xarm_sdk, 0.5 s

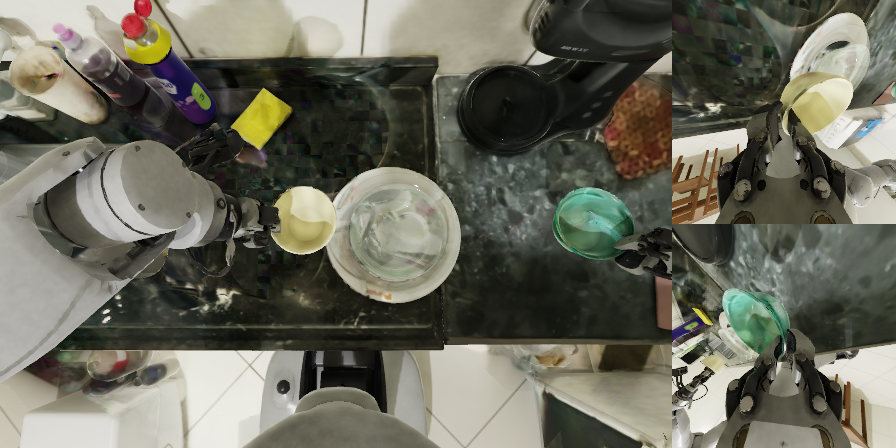R 354 -440 300, 29 34 -89, -62 -64 -45, 6. L 378 110 343, 6 -33 -94, 17 -93 33, 6. Camera 294 0 857, 17 3 -99, 1 -100 -3
right.set_servo_cartesian([354.0, -440.0, 299.6, -153.2, 1.4, -43.5])
right.set_gripper_position(41)
left.set_servo_cartesian([377.6, 109.9, 343.4, 160.5, 0.0, 10.4])
left.set_gripper_position(45)

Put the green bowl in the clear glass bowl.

right.set_servo_cartesian([390.1, -318.2, 294.3, -143.5, 6.3, -28.5])
right.set_gripper_position(0)
left.set_gripper_position(0)
